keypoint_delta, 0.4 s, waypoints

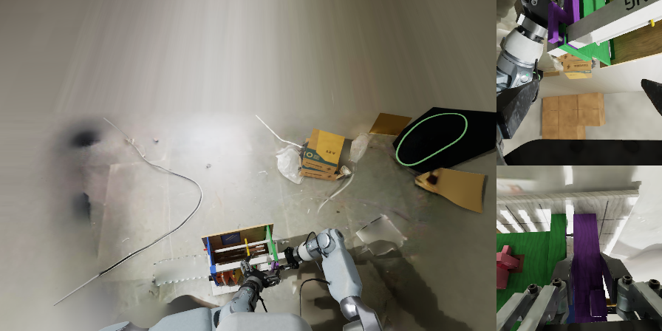R 88 1492 360, -70 70 -14, 20 0 -98, 27. L 45 1249 322, 34 59 73, -90 -3 44, 101. Camera 1564, -1 87 50, 100 2 0

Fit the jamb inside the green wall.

R499500503506500473495500526 L500500500496500502504500498
